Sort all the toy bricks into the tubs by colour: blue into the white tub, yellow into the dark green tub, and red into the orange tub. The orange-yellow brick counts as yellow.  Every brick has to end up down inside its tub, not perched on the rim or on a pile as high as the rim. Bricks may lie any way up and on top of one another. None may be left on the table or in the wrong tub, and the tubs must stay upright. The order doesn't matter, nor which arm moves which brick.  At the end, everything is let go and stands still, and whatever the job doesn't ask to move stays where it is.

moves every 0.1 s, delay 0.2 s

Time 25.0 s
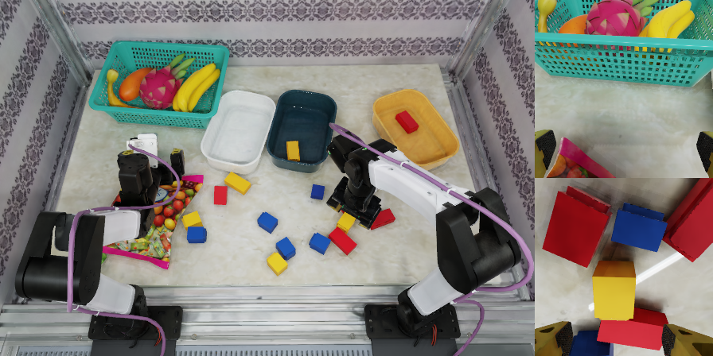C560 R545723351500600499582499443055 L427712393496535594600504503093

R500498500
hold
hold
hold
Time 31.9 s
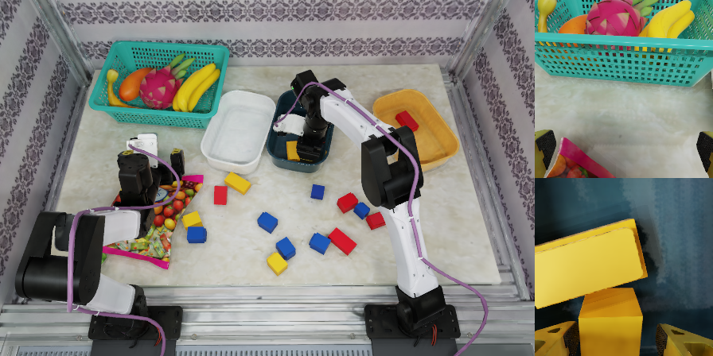C560 R524732406494599512523490597048 L427712393496535594600504503093

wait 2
R502489497499501499500
R503478495
R504459492500502500500
R506441488501503502500
R512436478500509502500
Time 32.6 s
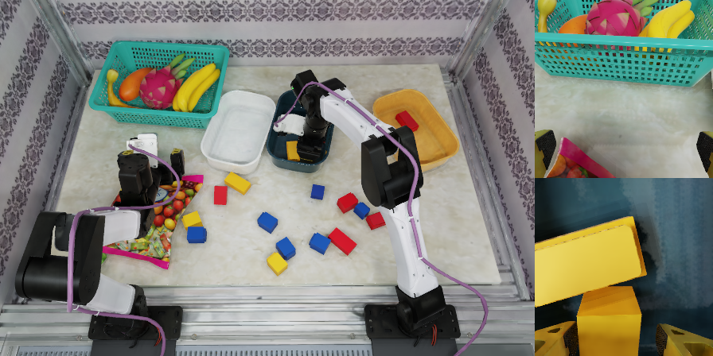C560 R524731406495599512522490597048 L427712393496535594600504503093

R519432468500514503500
R528435455500522504500
R537446442497528504500
R543464433494533504500
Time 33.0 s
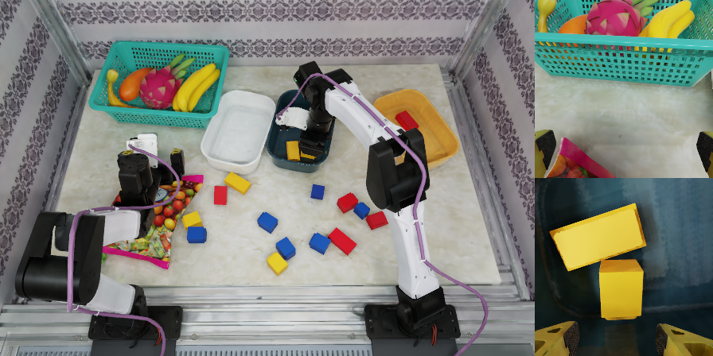C560 R527720402495599512528490595048 L427712393496535594600504503093

R545476433494536504500
R545488433495534503500
R542493438498530502500
R534500450501523502500
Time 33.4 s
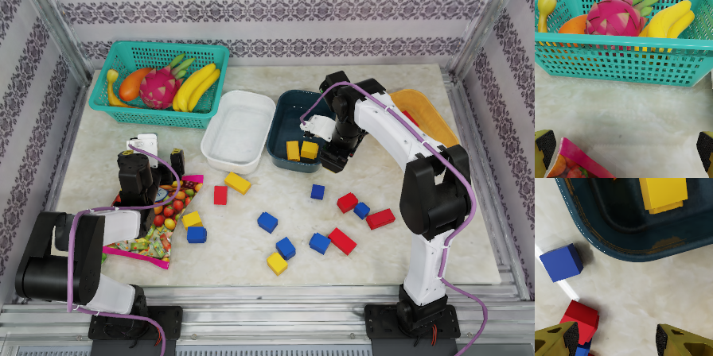C560 R541713382498600506554496584048 L427712393496535594600504503093

R527505462503518502500
R518510476504512502500
R511512484503509502500
R505511492501506501500
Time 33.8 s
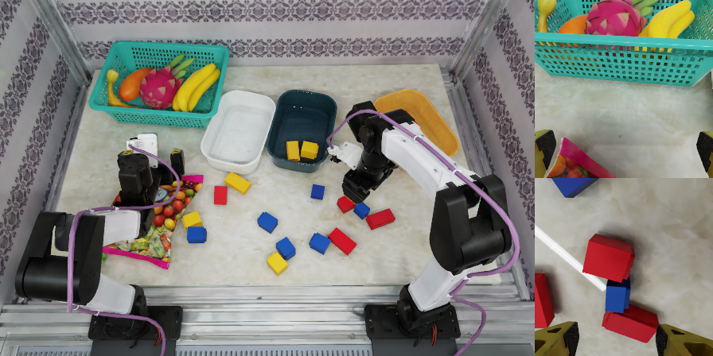C560 R553717363501600499571500571048 L427712393496535594600504503093

R502510496499504501500
R500504499500503501500
R500502498500503501500
R500500497500503501500
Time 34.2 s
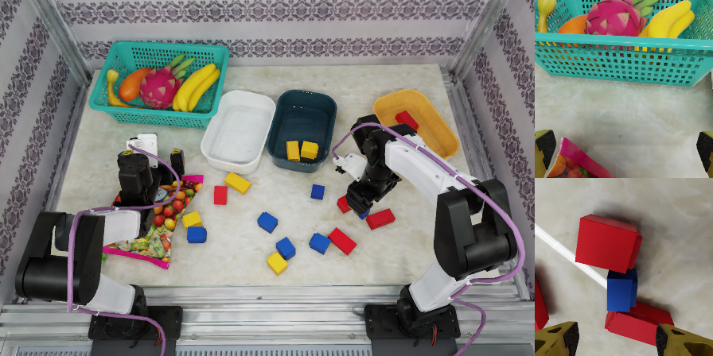C560 R555722360501600498573501568048 L427712393496535594600504503093

R500499497500503501500
R500498497500503501500
R500498497500503501500
R500498497
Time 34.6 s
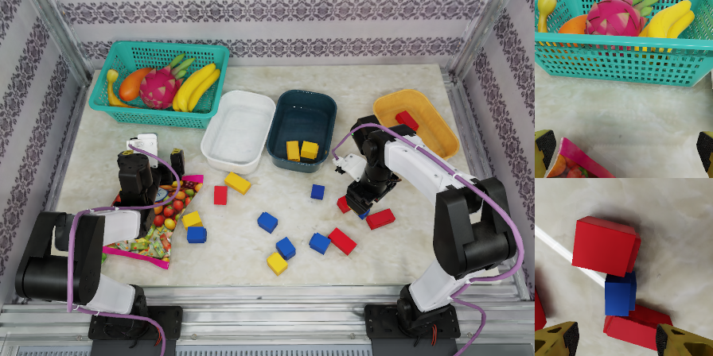C560 R555723360501600498573501568048 L427712393496535594600504503093

R500497498
R500497499
R500496500
R500496500
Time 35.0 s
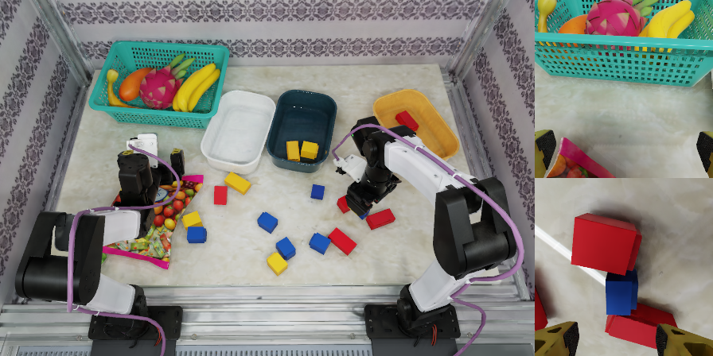C560 R555723360501600497575501566048 L427712393496535594600504503093

R500497499
R500497499
R500497499
hold
hold
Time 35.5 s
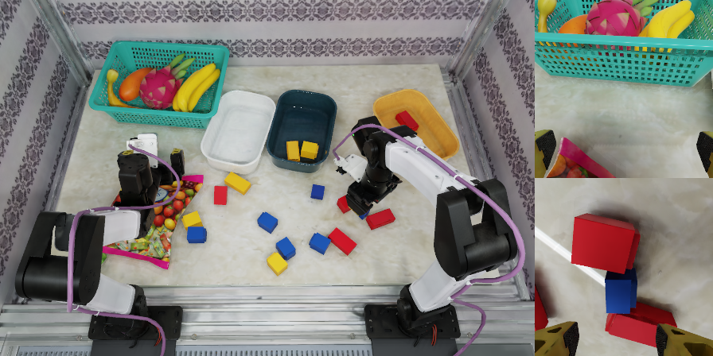C560 R555723360501600498575501566048 L427712393496535594600504503093

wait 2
R500505504501500500500
R499511508503501501500
R499519508503501501500
R498525509503501501500
R498527508
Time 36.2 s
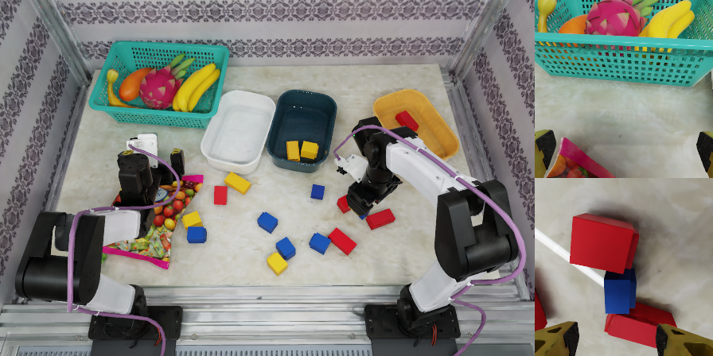C560 R556724360501600499575500566048 L427712393496535594600504503093

R498528507501501500500
R499526504499501500500
R500522502497501499500
R499516502
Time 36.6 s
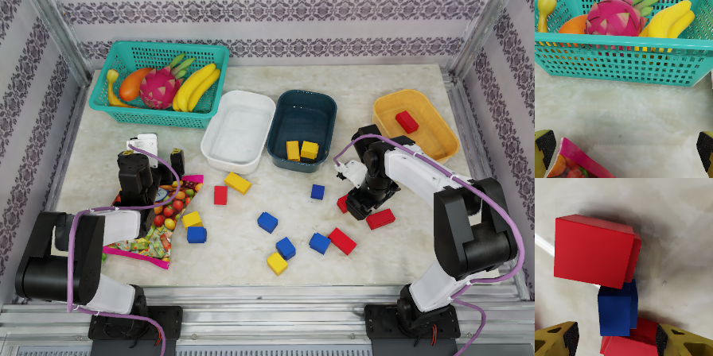C560 R556729359500600500576500565048 L427712393496535594600504503093

R499512503
R499510503
R499510502
R499510502
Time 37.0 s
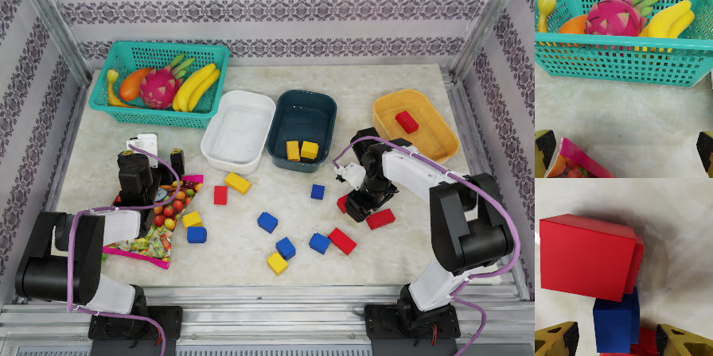C560 R556732359501600499576500565048 L427712393496535594600504503093

R499510502
R499508501
R499505501
hold
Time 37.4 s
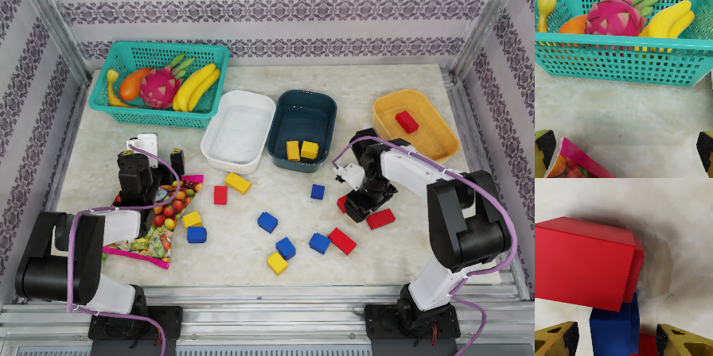C560 R556733360501600498576501565048 L427712393496535594600504503093

hold
hold
hold
R500500499500499500460
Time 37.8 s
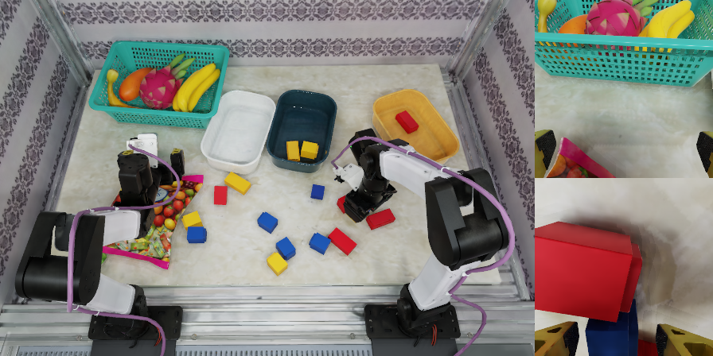C560 R556734360501600498576500564048 L427712393496535594600504503093

R501500499500499500460
R501500499500499500471
R500500499500499501478
R500500499500499501478
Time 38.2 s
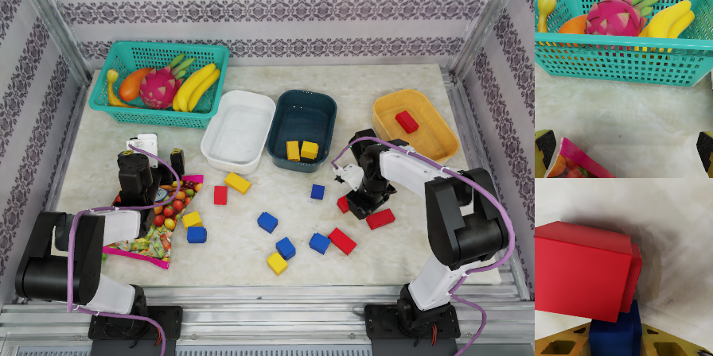C560 R556734360501600498576500564023 L427712393496535594600504503093

R500500499500499501478
R500487496
R501474493
R497457490499499501490
R492441489498498502490
R478431503502498506490
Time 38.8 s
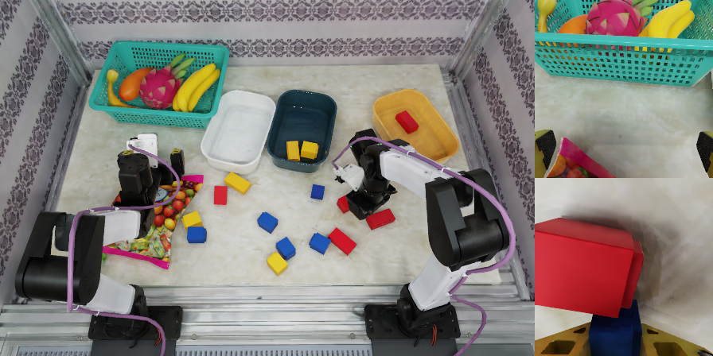C560 R556733359501600497576501564023 L427712393496535594600504503093

R467430512504498508490
R450441520504497511490
R440451526504497513490
R426464536507496516490
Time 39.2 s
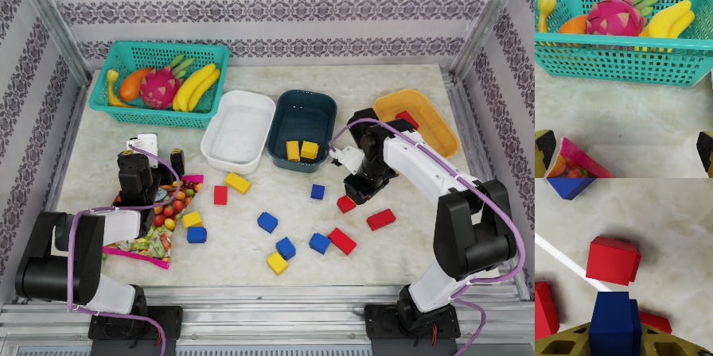C560 R550716364496600503574500567023 L427712393496535594600504503093

R417473544510495518490
R412477548513494520490
R409477554517494522490
R408481556519494523490
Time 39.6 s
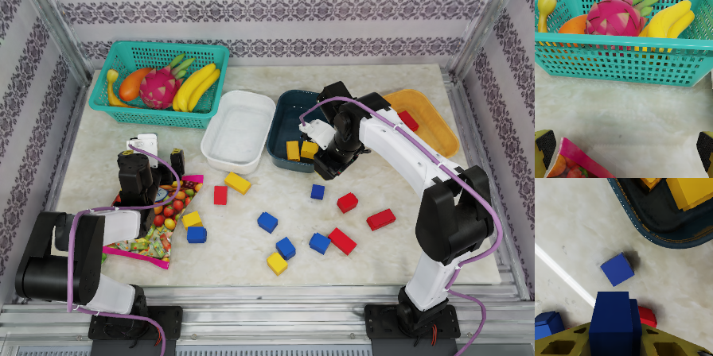C560 R528706375483598510568504573023 L427712393496535594600504503093

R408484556520494523490
R408490556520494522490
R408494556520494521490
R412503553518495519490
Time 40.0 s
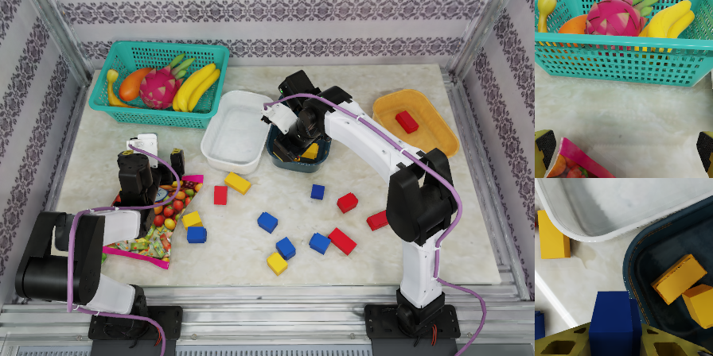C560 R503707389466592521562504579023 L427712393496535594600504503093

R417511549516496518490
R432519540512498514490
R445524533509499511490
R461517525507500508490
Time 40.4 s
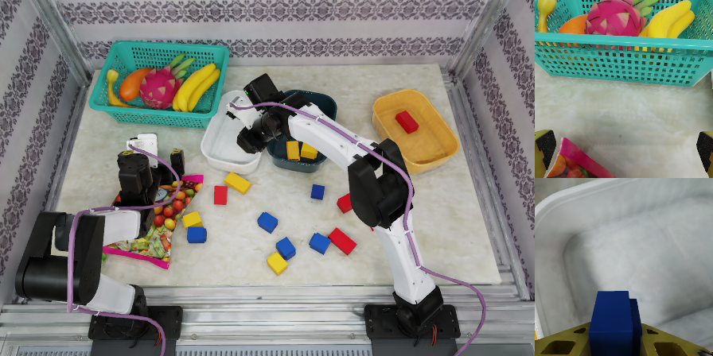C560 R480717403455584529556501583023 L427712393496535594600504503093

R471509521506500507490
R483501518505501506490
R490497517504502506490
R491492515504502506490
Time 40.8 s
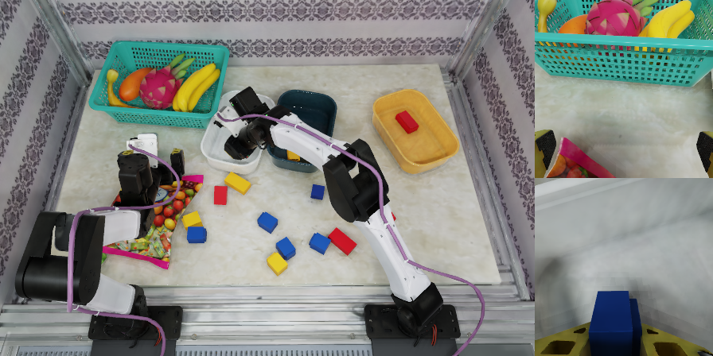C560 R472730407454584529555502583023 L427712393496535594600504503093

R490490513505502506490
R489490511504501505490
R489491511504501505490
R491491511504501505517
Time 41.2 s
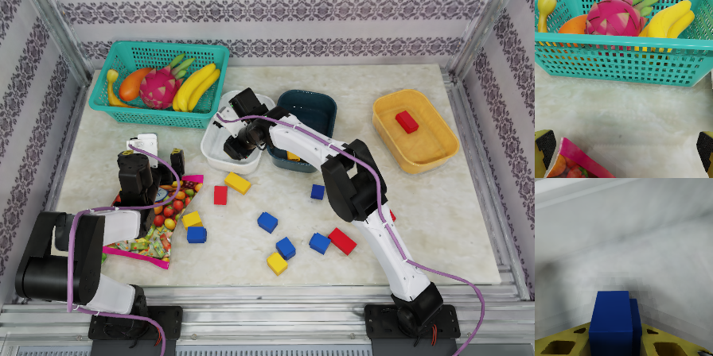C560 R472731407453584529555502583023 L427712393496535594600504503093

R490491510504501505517
R491491510504501505515
R492491508503501504500
R495493505502500502500
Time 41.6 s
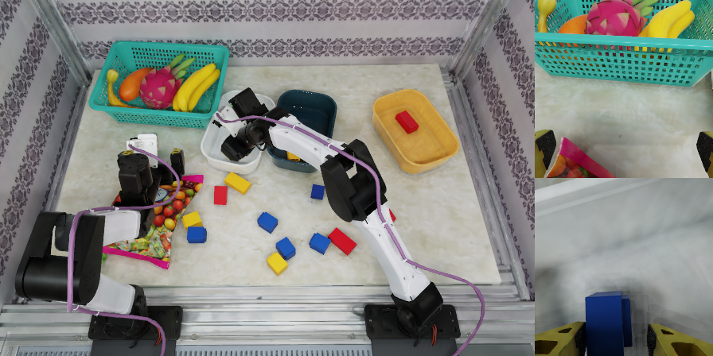C560 R471731408452582531556502583038 L427712393496535594600504503093

R497496502
hold
R501503498
R502503498
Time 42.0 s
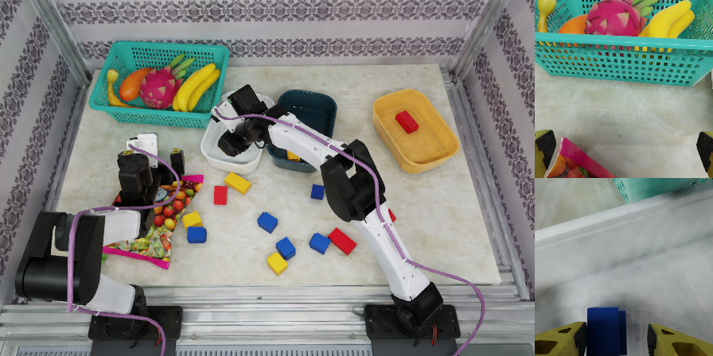C560 R469728411450580533556501583038 L427712393496535594600504503093

R502503498
R501503498
R501503498
R501502498
R501502499
R501503498
R501502498
R501502498
R501502499
R501502499
R505487497499500500500 L494498498
R508471494500501501500 L488495497500499499500
R514462488498504499500 L469491494501493500500
R519452483497507499500 L454487491502488500500
R521440475494519498500 L440489488503482501500
R523432470492530497500 L434494486502478501500
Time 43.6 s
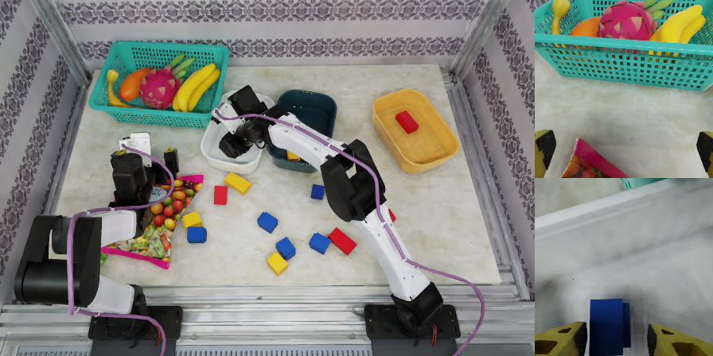C560 R471729409452582531557502582038 L421710393491533594600503508093

R519440462491541495506 L445505487499483500500
R514452451489548494506 L457509489498489500500
R509478446489553491507 L473514492496494500500
R511497446490556488500 L485519494495497499500
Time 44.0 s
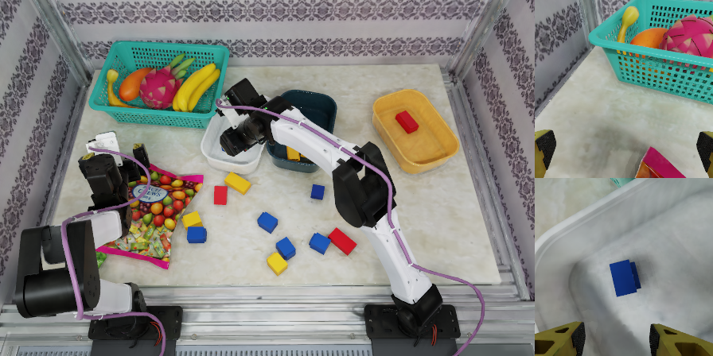C560 R474717400462587533575508565042 L402707391473531591596503528093

R511501450495556488506 L495516496496500500500
R510507453498555488500 L499510497
R505516456500543488500 L499506498
R501517457501532490500 L499505498
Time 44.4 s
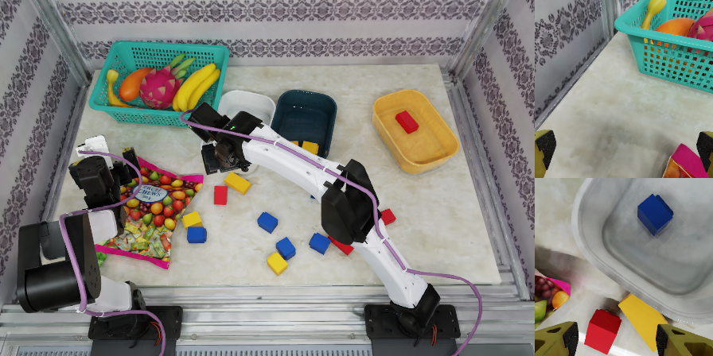C560 R468714382483592535596508525049 L396710389468534589594503533093

R502517470503521492500 L499505498
R503515483505513494500 L499505498
R509509496505509495500 L500504498
R513506503505507494500
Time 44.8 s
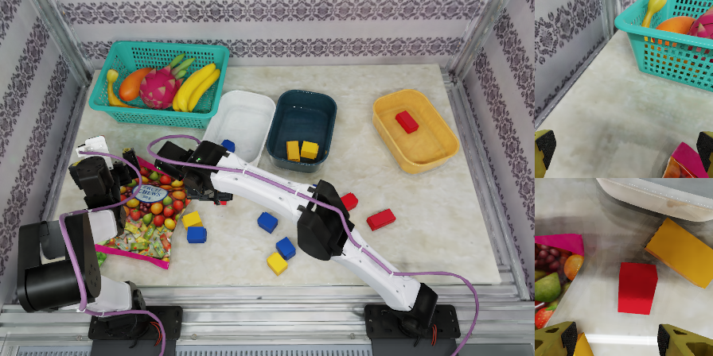C560 R462721368496594535600504500050 L396711389469535588595503532093

R515504506505505494500
R513500507505504495500
R512500507505504495500
R510496507505503496500
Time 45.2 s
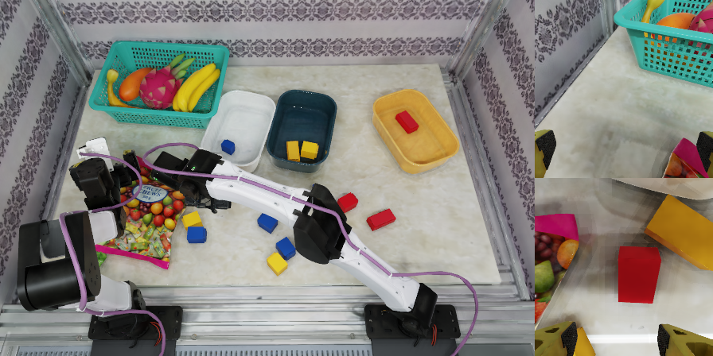C560 R462724365499594535600502497050 L396712389469535588595504532093

R510495507505503496500
R510496507505503496500
R509496506504503496500
R508497505503502497500
